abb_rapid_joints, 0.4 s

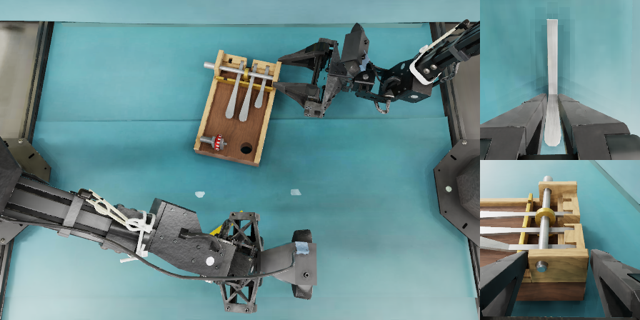R joints -45 30 48 -33 -71 7, 234 -79 52, 23 96 -14, 97 -24 0, 45. L joints -17 30 2 5 45 -17, -126 -21 20, 0 -24 -97, -100 4 -1, 7. Camera -134 -1 685, 28 1 -96, 1 -100 0
T_ROB_R: MoveAbsJ [-44.6,30.0,47.6,-32.5,-71.0,7.3], vmax, fine, tool0;
T_ROB_R: g_MoveTo 44.9;
T_ROB_L: MoveAbsJ [-17.0,29.7,1.6,5.1,45.2,-17.0], vmax, fine, tool0;
T_ROB_L: g_MoveTo 7.3;

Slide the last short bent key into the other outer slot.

T_ROB_R: MoveAbsJ [-49.7,32.9,39.4,-48.5,-70.0,14.1], vmax, fine, tool0;
T_ROB_R: g_MoveTo 0.5;
T_ROB_L: MoveAbsJ [-14.1,22.6,-0.3,4.7,54.0,-23.7], vmax, fine, tool0;
T_ROB_L: g_MoveTo 0.0;
